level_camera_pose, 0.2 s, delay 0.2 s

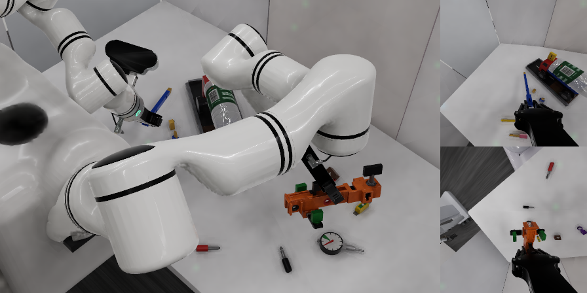R 193 829 621, 52 85 -9, -25 26 94, 19. L -157 933 893, 9 83 55, 94 11 -32, 15. Camera 1012, 0 75 66, 100 0 0
R548707405552585491475526594019 L461733473509583555594511468015

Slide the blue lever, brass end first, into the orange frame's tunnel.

R548707405552585491475526594000 L461725464519594528571507430000
